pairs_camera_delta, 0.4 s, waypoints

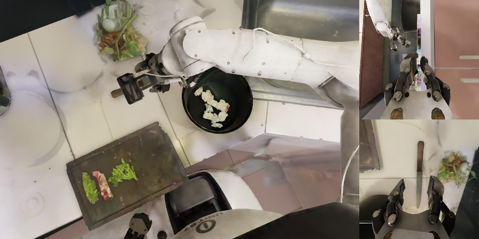R -91 -113 721, -50 14 85, -43 -90 -10, 59. L -105 287 739, 41 -89 17, 1 19 98, 6. Camera 786, 0 -19 -98

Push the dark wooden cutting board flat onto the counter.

R: position x=+1 y=-2 z=-1 rotation rx=+0.2 ry=+0.1 rz=+0.1 grip=+1 | L: position x=+0 y=+0 z=+0 rotation rx=+0.3 ry=+0.0 rz=+0.5 grip=-3
